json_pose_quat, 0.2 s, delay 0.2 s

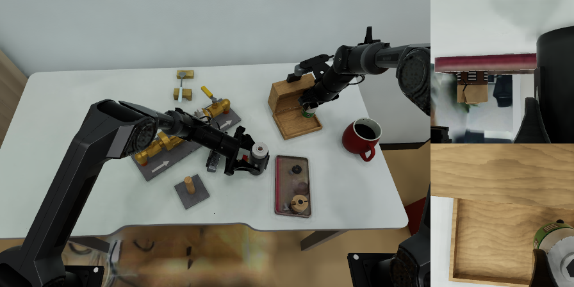R 469 -279 86, 22 9 -97, 38 -93 0, 39. L 305 -100 51, -26 -84 -47, 95 -30 0, 50. Camera -10 0 728, 48 2 -87, -3 -100 -3
{"right": {"position": [0.469, -0.279, 0.086], "rotation": [0.022, -0.974, -0.190, -0.119], "gripper": 0.039}, "left": {"position": [0.305, -0.100, 0.051], "rotation": [0.306, 0.691, 0.508, -0.414], "gripper": 0.050}}

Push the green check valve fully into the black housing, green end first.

{"right": {"position": [0.410, -0.226, 0.155], "rotation": [0.029, -0.960, -0.257, -0.109], "gripper": 0.000}, "left": {"position": [0.304, -0.100, 0.048], "rotation": [0.303, 0.693, 0.508, -0.413], "gripper": 0.009}}
